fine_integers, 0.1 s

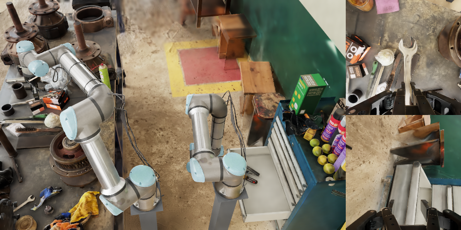R 386 -344 290, 28 -84 -46, 14 -44 89, 56. L 497 727 991, -4 13 -99, -97 -24 1, 13. Camera -790 202 2138, 67 -10 -73, -15 -99 0
38550,-34431,29037,20331,3201,2095,5607,49716,72693,99148,-24039,18926,1792,1291

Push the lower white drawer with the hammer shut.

37006,-34418,28114,20466,3228,1863,5639,49707,72705,99145,-24030,18948,1785,0
